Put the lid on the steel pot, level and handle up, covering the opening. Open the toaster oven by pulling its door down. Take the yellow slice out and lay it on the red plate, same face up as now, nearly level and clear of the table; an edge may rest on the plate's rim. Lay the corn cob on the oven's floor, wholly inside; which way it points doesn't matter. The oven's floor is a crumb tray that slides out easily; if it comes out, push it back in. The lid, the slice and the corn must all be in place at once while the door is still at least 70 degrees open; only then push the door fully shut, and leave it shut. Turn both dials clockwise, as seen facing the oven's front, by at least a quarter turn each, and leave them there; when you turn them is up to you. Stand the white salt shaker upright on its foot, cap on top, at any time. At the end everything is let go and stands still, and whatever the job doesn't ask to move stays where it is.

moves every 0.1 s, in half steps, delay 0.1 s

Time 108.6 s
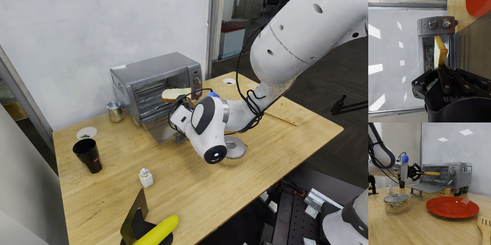C541 R490611416467512594504599489010e577509321

R590486453494504498491
R600490470492504500491
R604492485492504500491
R609496504492504500491
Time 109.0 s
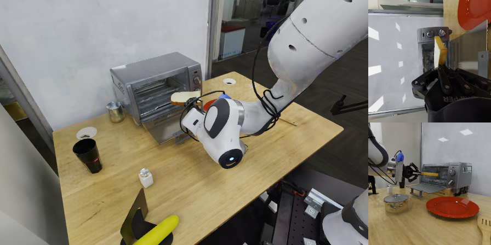C541 R501611411468515594505599486009e583504319

R583494507494504498491
R581496514492504498491
R580500518490502497491
R591504525488502499491
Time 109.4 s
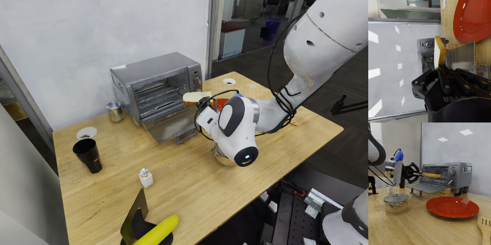C541 R513612414470517594506599484009e589502319

R573502520490502499491
R577504523490504499491
R577504523490502499491
R583508529488502499491
